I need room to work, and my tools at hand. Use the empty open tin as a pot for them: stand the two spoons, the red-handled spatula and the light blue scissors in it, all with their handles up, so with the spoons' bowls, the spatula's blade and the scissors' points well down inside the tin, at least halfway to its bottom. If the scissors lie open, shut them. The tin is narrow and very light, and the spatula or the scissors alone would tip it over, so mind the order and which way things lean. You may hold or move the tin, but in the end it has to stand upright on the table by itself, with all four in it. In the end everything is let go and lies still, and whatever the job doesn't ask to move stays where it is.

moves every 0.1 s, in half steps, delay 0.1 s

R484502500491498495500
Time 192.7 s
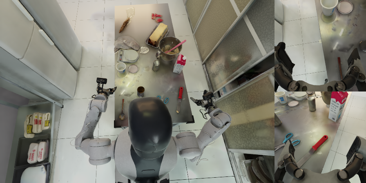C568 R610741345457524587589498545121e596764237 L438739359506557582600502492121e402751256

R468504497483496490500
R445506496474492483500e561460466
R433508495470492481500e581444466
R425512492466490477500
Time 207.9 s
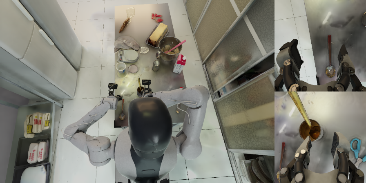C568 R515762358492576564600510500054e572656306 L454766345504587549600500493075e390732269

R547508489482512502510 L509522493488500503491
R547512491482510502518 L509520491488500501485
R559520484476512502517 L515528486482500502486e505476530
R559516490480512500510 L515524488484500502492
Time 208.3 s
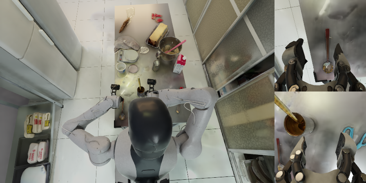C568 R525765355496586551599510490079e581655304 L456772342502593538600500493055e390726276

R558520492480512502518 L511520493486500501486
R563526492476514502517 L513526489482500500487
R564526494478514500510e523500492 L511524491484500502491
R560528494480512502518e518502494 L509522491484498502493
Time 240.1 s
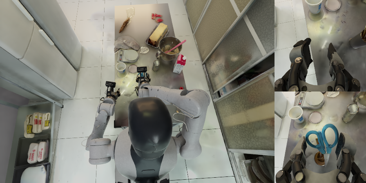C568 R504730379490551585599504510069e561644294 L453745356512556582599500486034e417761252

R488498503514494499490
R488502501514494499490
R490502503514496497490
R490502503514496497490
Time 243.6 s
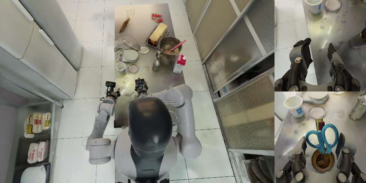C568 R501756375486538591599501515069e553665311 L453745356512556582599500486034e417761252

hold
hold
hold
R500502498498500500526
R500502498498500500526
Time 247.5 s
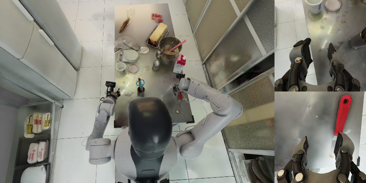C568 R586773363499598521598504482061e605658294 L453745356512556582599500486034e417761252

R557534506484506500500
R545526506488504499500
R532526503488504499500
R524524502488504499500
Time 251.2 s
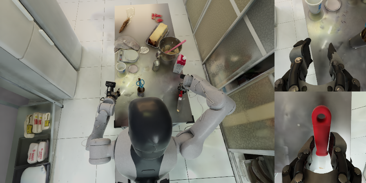C568 R593778365499599516598504480032e608665297 L453745356512556582599500486034e417761252

R433398511533488505490
R431402509535490505490
R424408508535490505490
R422412506533488505490
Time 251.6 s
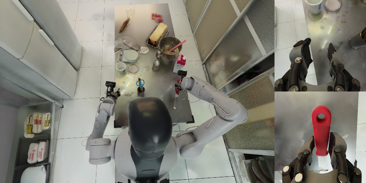C568 R579759367495592538599510489032e612657285 L453745356512556582599500486034e417761252

R416416505533488505490e522494460
R414420503534488503490e521502470
R406424502535488505490
R403428500533488505490
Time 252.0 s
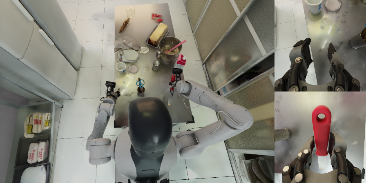C568 R562743369489580559599513500032e615655279 L453745356512556582599500486034e417761252

R401434498535486505490
R401440496534486503490
R413456491528488501490
R425466492526490501490
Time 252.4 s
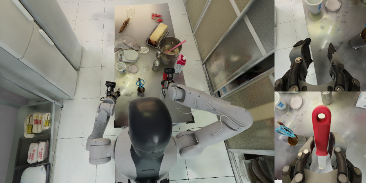C568 R543730369482563575598515511032e613654280 L453745356512556582599500486034e417761252

R435474493522492502490
R435476491522490502490
R431476491526490501490
R441484490520490502490
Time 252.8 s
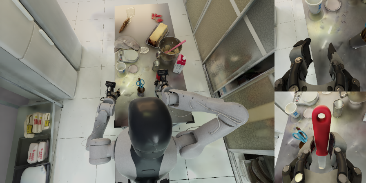C568 R530723369477547585597514519032e608654286 L453745356512556582599500486034e417761252

R438488486522490500490e457488531
R434480487528490501490e444486538
R448492485520490500490
R454498487520490500490
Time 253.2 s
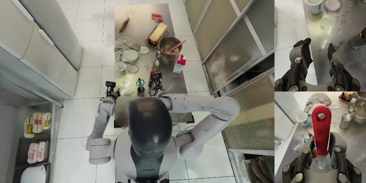C568 R519719366471532590596511527032e600653293 L453745356512556582599500486034e417761252

R454494487524492502490
R458500484518492500490e453500529
R466504485516492500490e454498525
R473502487520492500490
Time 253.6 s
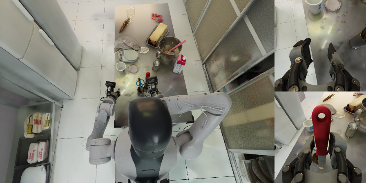C568 R511717365466517592594508534032e593654299 L453745356512556582599500486034e417761252

R476508486516494498490
R483510488512494499490
R489506493508496499490
R493506495508498499490
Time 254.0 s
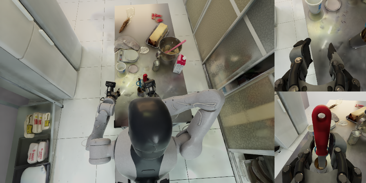C568 R507718362462508592592504538032e588656303 L453745356512556582599500486034e417761252

R493504493512496501490e477508514
R493508491514496501490e476512517
R493508491514496499490
R491508491512494499490
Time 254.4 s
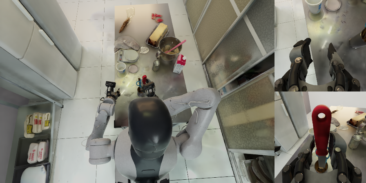C568 R506717361459498591591501541032e584658306 L453745356512556582599500486034e417761252

R495506494506498499490
R500506498
hold
hold
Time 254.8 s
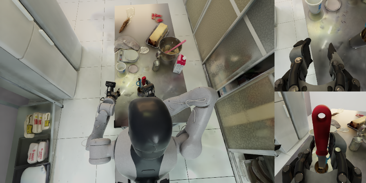C568 R505719360459496591591500541032e583660308 L453745356512556582599500486034e417761252

hold
R498502502
R498508504
R498512504
R500510502
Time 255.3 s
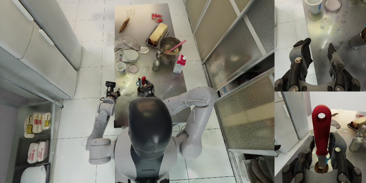C568 R505719361459496591591500542032e582661309 L453745356512556582599500486034e417761252

R500512500e507518509
R500514500e509522511
R502514500500500502490
R502512500
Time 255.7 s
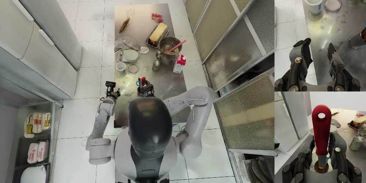C568 R505722361458495591591500542032e583664311 L453745356512556582599500486034e417761252

R504514500
R504516498
R502510498
R502510498e511516507
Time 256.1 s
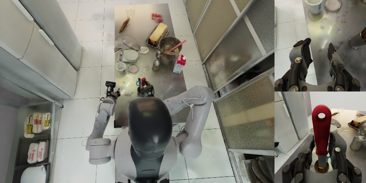C568 R505724360458495591591500542032e583667312 L453745356512556582599500486034e417761252

R502512498e513520507
R504514498
R502508498
R502508498
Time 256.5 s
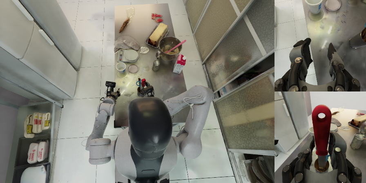C568 R505726360458495591591500542032e583670313 L453745356512556582599500486034e417761252

R504512498
R504514498
R502510498e511518505
R502510498e513520505
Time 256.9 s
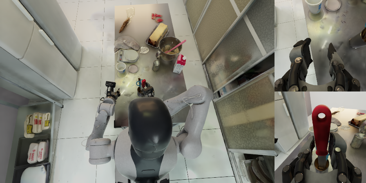C568 R505728359458495591591500542032e584672314 L453745356512556582599500486034e417761252

R504514500
R504514498
R504508498
R504508500
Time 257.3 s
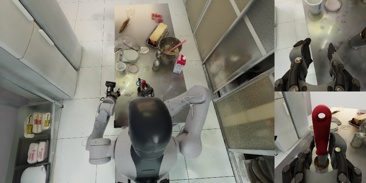C568 R506730359458495591591500542032e586676315 L453745356512556582599500486034e417761252

R502510498
R502512498
R504508500
R502508500
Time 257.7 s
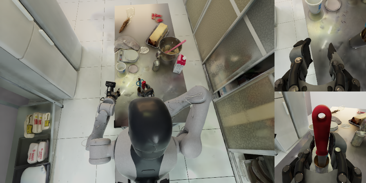C568 R506732358458495591591500542032e588680316 L453745356512556582599500486034e417761252

R502510498
R504514498
R504514500
R502512500
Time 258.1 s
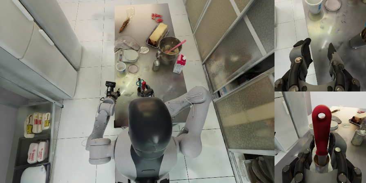C568 R506734358458495591591500542032e590684317 L453745356512556582599500486034e417761252

R502512498
R502508500
R504508500
R502510500
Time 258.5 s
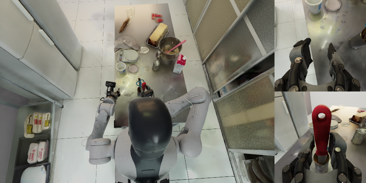C568 R506736358458495591591500542032e591688317 L453745356512556582599500486034e417761252

R502514498
R502514500
R502512500
R502512500
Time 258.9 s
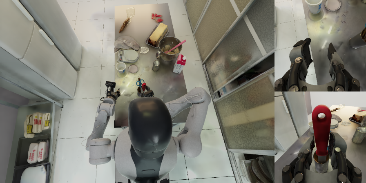C568 R506739357458495591591500542032e592691317 L453745356512556582599500486034e417761252

R502512500
R502514502
R500514502
R500514500
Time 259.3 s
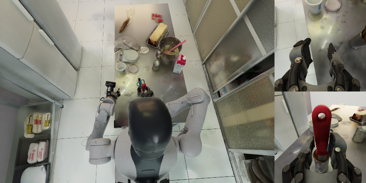C568 R506742358458495591591500542032e592694317 L453745356512556582599500486034e417761252

R502512500
R502512502
R502514502
R502516500
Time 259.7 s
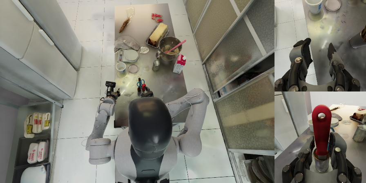C568 R506744358458495591591500542032e592697318 L453745356512556582599500486034e417761252

R502514500
R502514500
R502512500
R502510500
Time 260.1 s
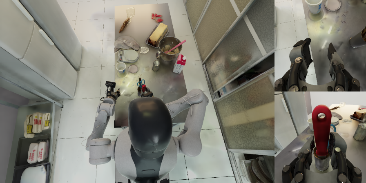C568 R506746357458495591591500542032e592699318 L453745356512556582599500486034e417761252

R502508502
R502510502
R502512500
R500500500500500500490
